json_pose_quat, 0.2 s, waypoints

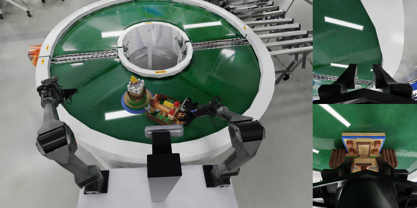R 321 -160 65, 31 52 -80, -86 51 1, 45. L 386 479 173, 45 19 -88, -41 91 -1, 30. Camera -181 28 920, 57 -4 -82, -5 -100 1
{"right": {"position": [0.321, -0.160, 0.065], "rotation": [0.276, -0.465, 0.825, 0.161], "gripper": 0.045}, "left": {"position": [0.386, 0.479, 0.173], "rotation": [0.245, -0.203, 0.947, 0.047], "gripper": 0.030}}

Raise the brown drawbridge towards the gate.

{"right": {"position": [0.323, -0.162, 0.065], "rotation": [0.281, -0.465, 0.825, 0.156], "gripper": 0.046}, "left": {"position": [0.386, 0.478, 0.173], "rotation": [0.245, -0.204, 0.947, 0.046]}}
